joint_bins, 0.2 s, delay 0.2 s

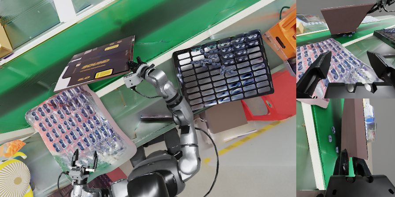R joints -77 -28 21 37 -24 3 57, 468 -43 245, 62 53 -58, 67 2 74, 10. L joints 16 19 75 -39 -23 46 -81, 164 276 203, 89 -39 -24, -40 -92 4, 80. Camera 287 -93 1032, 2 3 -100, -33 -94 -3

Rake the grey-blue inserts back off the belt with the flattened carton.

150 110 119 93 136 129 141 0 128 128 128 128 128 128 128 255
